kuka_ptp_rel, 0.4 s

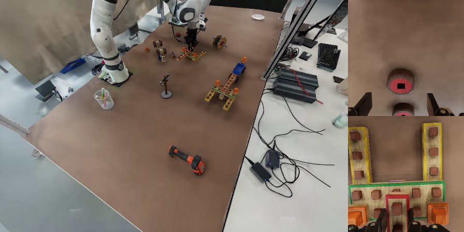R joints 49 29 5 -109 -4 138 -18, 363 -16 76, 0 -1 -100, 97 -25 0, 31. L joints -13 5 -31 -150 -19 134 -27, 213 255 68, -41 0 -91, -1 -100 1, 75. Camera 821 -1087 765, -29 48 -83, 87 49 -2

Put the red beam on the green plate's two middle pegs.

R: PTP_REL {A1 0.42, A2 1.25, A3 0.24, A4 1.98, A5 -0.77, A6 -1.41, A7 0.00}
R: GRIP(0.4)
L: PTP_REL {A1 -0.04, A2 -0.03, A3 -0.04, A4 -0.13, A5 -0.06, A6 0.13, A7 0.01}
L: GRIP(74.4)
